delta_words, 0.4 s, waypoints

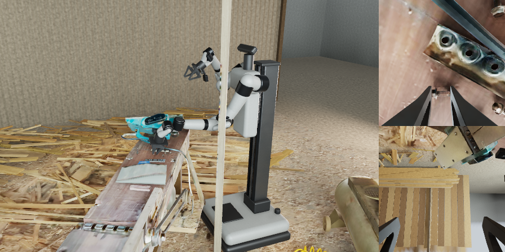R -10 446 2144, -75 60 -26, 34 2 -94, 89. L -196 802 1754, -27 93 24, 93 19 31, 21. Camera 818, 0 34 94, 100 0 0

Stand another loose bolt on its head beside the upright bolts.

L right 2 up 17 near 1 ccw 1 close 4
